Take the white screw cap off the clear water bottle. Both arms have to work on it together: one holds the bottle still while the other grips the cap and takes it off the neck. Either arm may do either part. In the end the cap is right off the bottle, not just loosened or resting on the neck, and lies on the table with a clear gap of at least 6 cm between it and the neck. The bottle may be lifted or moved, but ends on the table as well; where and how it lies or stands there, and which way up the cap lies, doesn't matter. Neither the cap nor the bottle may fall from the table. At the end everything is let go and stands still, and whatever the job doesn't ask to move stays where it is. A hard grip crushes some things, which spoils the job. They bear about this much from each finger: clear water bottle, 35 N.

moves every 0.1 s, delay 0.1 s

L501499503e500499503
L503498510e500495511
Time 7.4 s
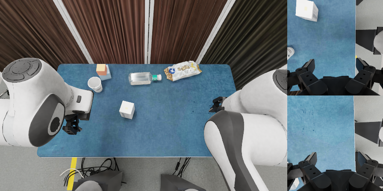C567 R565643282499600501492500400085e555560163 L441648290499600496495496400085e433559176

L507495522500499501500e500490523
L512495533e500486536
L517495543500499502500e501485547
L521497551501498502500e503486554
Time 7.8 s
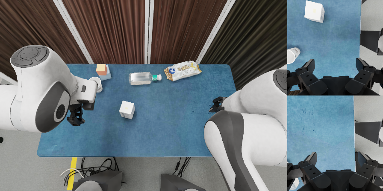C567 R565643282499600501492500400085e555560163 L445646299498600496496496400085e433556185

L526501558e506489562
L532506562501499501500e508493569
L536513565500498501500e511499574
L541520566501498501500e514506576
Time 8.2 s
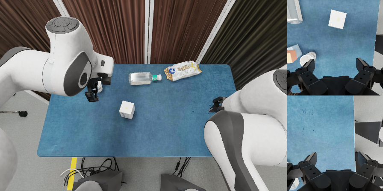C567 R565643282499600501492500400085e555560163 L458649326496600498499498400085e437553214

L545528566501498500500e518514576
L548535563e520521574
L549541557500498500500e522528570
L550545552500497500500e523534564
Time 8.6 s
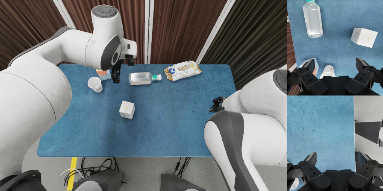C567 R565643282499600501492500400085e555560163 L478663351497600499501499400085e444561243

L549548544501497499500e524538556
L545549537e522539548
L539547529500498499500e520538539
L534542523500497499500e518536532
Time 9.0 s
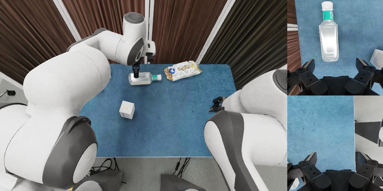C567 R565643282499600501492500400085e555560163 L497684365498600499505499400085e453575263

L528534518e514530524
L520525511e510522516
L511514506500499500500e506513509
L504505503e502505503
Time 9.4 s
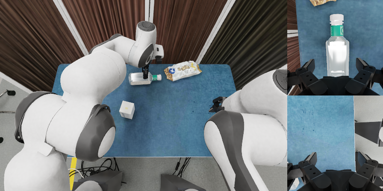C567 R565643282499600501492500400085e555560163 L505695370499600499506500400085e458585271

hold
hold
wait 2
L503509497
L505517494500501500500
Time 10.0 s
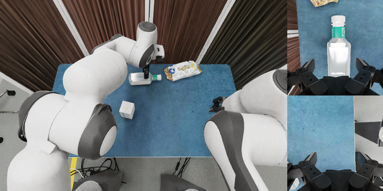C567 R565643282499600501492500400085e555560163 L506696370499600499507499400085e459586272

L506526494
L503525497
L501520500
L500511501
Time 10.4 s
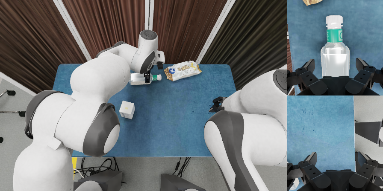C567 R565643282499600501492500400085e555560163 L507706368499600499506499400085e460589273

L501508500
L500508501
L500511501
L500510501
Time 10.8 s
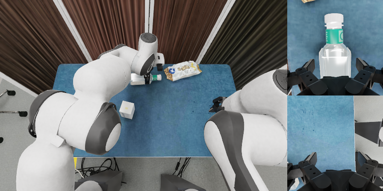C567 R565643282499600501492500400085e555560163 L507709368499600499506499400085e460590274

L501507501
L501506501
L500507501
L500506501501501500460
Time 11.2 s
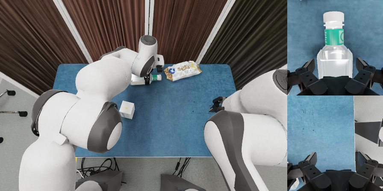C567 R565643282499600501492500400085e555560163 L508712368499600499506499400085e461592275

L500504502501501500460
L500502501500500500460
L500501500500500500460
L500500501500500500460
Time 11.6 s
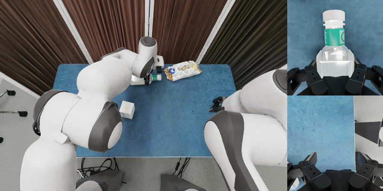C567 R565643282499600501492500400085e555560163 L508713368499600500506500400060e461593275

L500500500500500500460
L500500500500500500460
R497502510500499504500 L501492500500500499460
R494505520500499508500 L501484500
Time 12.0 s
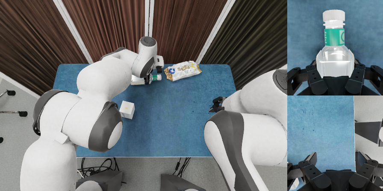C567 R565643282499600501492501400085e556560164 L508713368499600500506500400060e460592275

R492508531500498513500 L503472495500500494490
R491509534500498514500 L504468490500500490490
R490507535500498514500 L505473487501500486490
R489506534500498513500 L505481488501500485490
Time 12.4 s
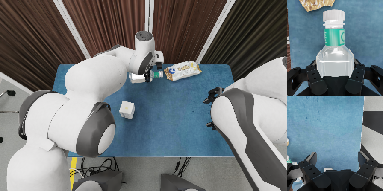C567 R562646294482598501494500400085e560555177 L509702367509600500506500400060e456586272

R489506534500498513500 L509485487501501484490
R490507534500498514500 L508484486501501485490
R491507533500497514500 L508481485501500485490
R491507534500497514500 L509482483500500485490
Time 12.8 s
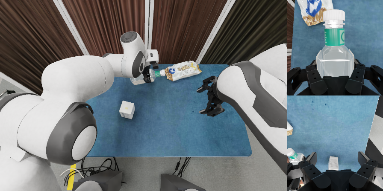C567 R558649307463593500497499400085e563552194 L512695362530595501506500400060e448579268

R490506534500498514500 L510484482501500485490
R489506534500498514500 L511484482501500485490
R490507533500497513500 L512484480501500485490
R490507533500497513500 L512484479501500485490
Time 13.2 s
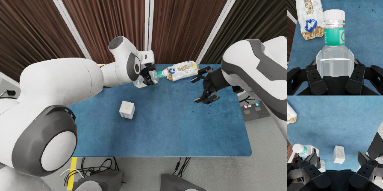C567 R554652321446584499500499400085e564553212 L517688355549587502506499400060e441574265

R489507533499498513500 L509487483501500487490
R489508532499498512500 L508489485501500489490
R488511531500498510500 L505493492501500494490
R486511530500499509500 L501497497
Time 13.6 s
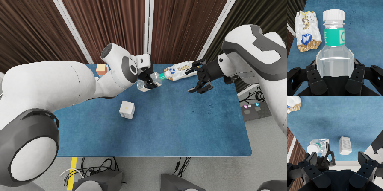C567 R549655334433574497503499400085e563558229 L520683349563577502505499400060e436571262

R491506518500499505500
R492506515500499504500
R492505513501500504500
R490509516500500504500
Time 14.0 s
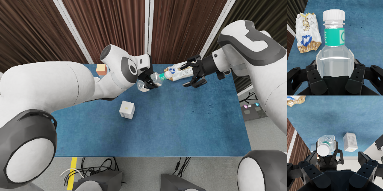C567 R545658341427568497504500400085e563562239 L520683349564577503506499400060e435571262

R493508512
R494503509500499502500
R495501507
R496505507
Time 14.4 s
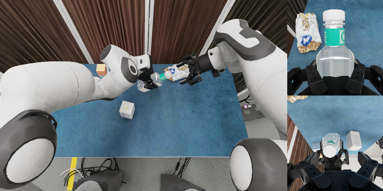C567 R542660346425566496505500400085e563565244 L520683349564577503506499400060e435571262

R496506507500500502500
R496504506
R496503506
R496504506
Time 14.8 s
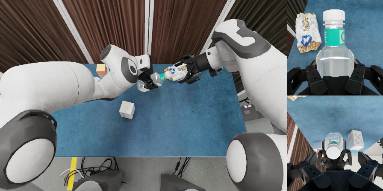C567 R541663348424565496505500400085e563567246 L520683349564577503506499400060e435571262

R496503506500500501500
R499502503
hold
hold
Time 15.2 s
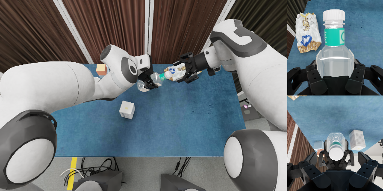C567 R540663350423564496505500400085e563568248 L520683349564577503506499400060e435571262

hold
hold
R496502501500499500467
R493504501500500500467
R493505501500500500470
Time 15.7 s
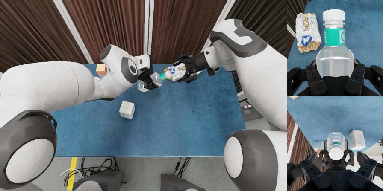C567 R539663350423564496505500400077e563568248 L520683349564577503506499400060e435571262

R495505501500500500479
R495504501500500500488
R494504502
R493505502
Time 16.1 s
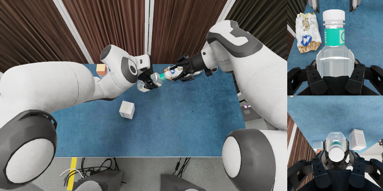C567 R536665350423564496506500400052e562569248 L520683349564577503506499400060e435571262

R495504501
R497503501500500500460
R499502501500500500460
R499502501500500500460
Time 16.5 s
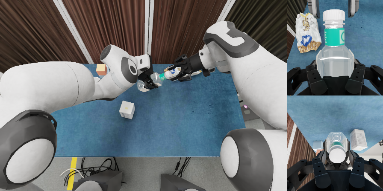C567 R535666350423564496506500400045e562569249 L520683349564577503506499400060e435571262

R499502501500500500460
R499501501500501500467
R500501501500501500467
R500501500511492500467
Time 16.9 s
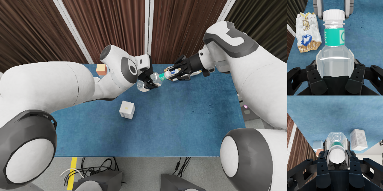C567 R535666350423563496506500400033e562569249 L520683349564577503506499400060e435571262

R500501500521483501490
R501501500532474501490
R501500500538468502490
R501500500540466502490
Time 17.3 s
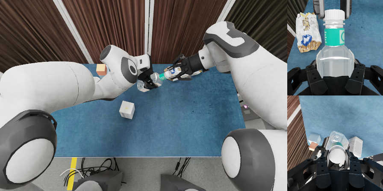C567 R535666350423564496539542418033e562569249 L520683349564577503506499400060e435571262

R501501500540466502490
R501501500540466502490
R501501500541466502490
R502501500541466502490
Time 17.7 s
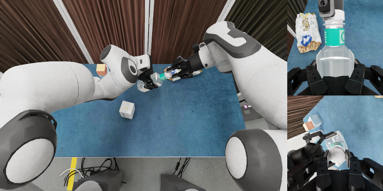C567 R535666350424564495564575484033e564569248 L520683349564577503506499400060e435571262

R502501500541466502490
R505498499523481501490
R508496500506495500490
R512492500
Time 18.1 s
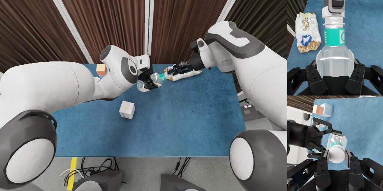C567 R536665350424564495561574529033e566569248 L521683349564577503505499400060e435571262

R515489501
R512493500 L498502500
R504497498
R498501498
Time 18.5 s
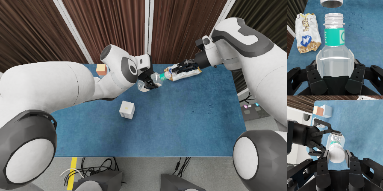C567 R540662350424564496561574530033e567568247 L521683348564577503505499400060e435571262

hold
hold
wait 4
R504509496500500494490 L493502503500500503490
R507519493500500488490 L485504506500500506490
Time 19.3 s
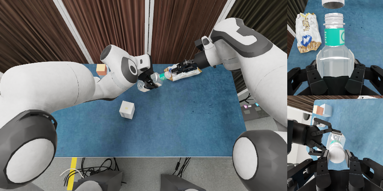C567 R541663350425567495563572529033e566568247 L520683349563578503505500400060e436571262

R508528491501501483490 L475507510499500510490
R507530490502500481490 L471508511498500511490
R511532489502500480490 L469509513498500513490
R511531488501500481490 L470509513499500513490
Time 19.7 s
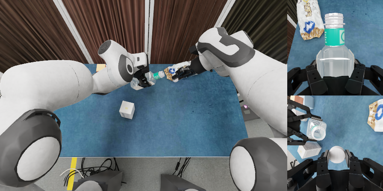C567 R544674346442582496577556530033e563566245 L510686353552585503506500400060e437571262

R511532489501501481490 L473513511499500515490
R511532490501501480490 L475517510499500517490
R509533492502500480490 L484523507498500519490
R508533492502500481490 L492525505498499520490
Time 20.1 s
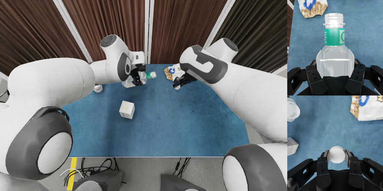C567 R548688342471596497591529531033e558566244 L498694358529596501505500400060e442573264

R507535495501500482490 L498526502499499520490
R506535497501500483490 L498526502499500519490
R503521501501500490490 L497515501499500511490
R502517501501501494490 L497513503499499506490
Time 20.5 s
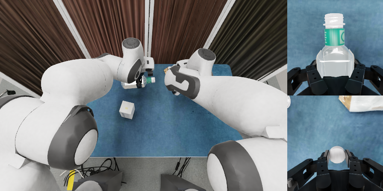C567 R550702340492600499595508532033e553568247 L498705358505600500505499400060e451578267

R504516501500501494490 L496512502500499504490
R502522501500500493490 L498517500500500505490
R498517501501500495490 L503512500500500503490
R500509502 L499505501
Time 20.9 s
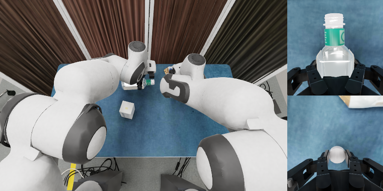C567 R550708340498600499595502531033e551571250 L498709358501600500505500400060e454581269

R504506501 L497503502
R501510500 L499505500
R500511501 L501505500
R499508501 L500503501
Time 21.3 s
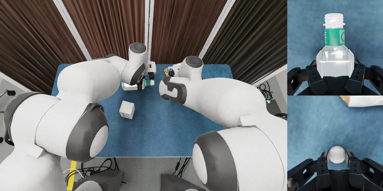C567 R551712340500600499595500531033e550572252 L497712358500600500505500400060e454582270

R500507501500500500490 L499503501
R500507501 L499504500
R499507501 L500504500
R499504501
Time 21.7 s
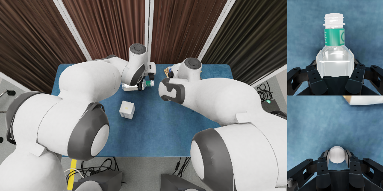C567 R551714340500600499595500531033e549574254 L497713358500600500505500400060e454583271

hold
hold
hold
R500500501500499500529 L500500501500500500525
R500500501500499500529 L500499500500500500525
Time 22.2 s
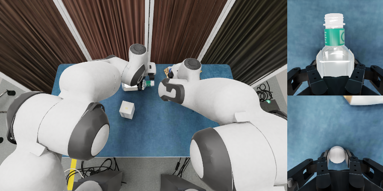C567 R551714340500600499595500531033e549574254 L497713358500600500505500400060e454583271

R500500501500500500529 L500499500500500500525
R500500500500500500522 L499499500500500500519
R500494500500500500513 L499493500500500500510
R500488500500500500505 L500488500
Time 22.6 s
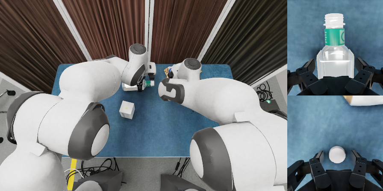C567 R551714340500600499595500531060e549574253 L497713358500600500505500400085e454583270

R500473499 L500473499
R501462498 L500464498
R501454498 L499456498
R501454497 L500455497
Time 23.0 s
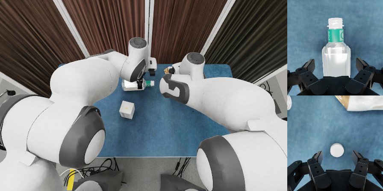C567 R550700341499600500595501531062e551568247 L497699359500600500506500400085e453577266

R501466497 L501466497
R501475498 L501475498
R501490499 L500490499
R501497499 L500498500
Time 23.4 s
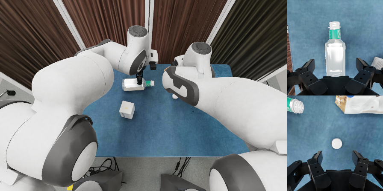C567 R550690340499600499595501531062e553564241 L497688358499600500506500400085e451573261

hold
hold
hold
hold
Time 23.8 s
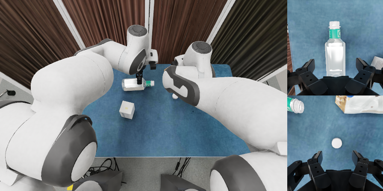C567 R551690340500600499595501531062e553564241 L497688358500600500505500400085e451573261

hold
hold
hold
hold
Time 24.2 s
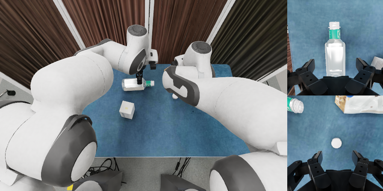C567 R551690340500600499595500531062e553564241 L497688358500600500505500400085e451573261

hold
hold
hold
hold
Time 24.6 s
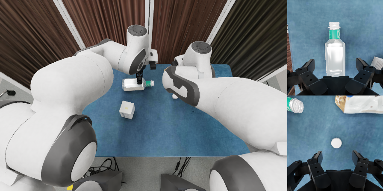C567 R551690340500600499595500531062e553564241 L497688358500600500505500400085e451573261

hold
hold
hold
hold
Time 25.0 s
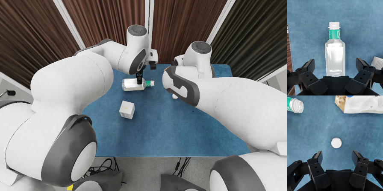C567 R551689340500600499595500531062e553564241 L497688358500600500505500400085e451573261

done
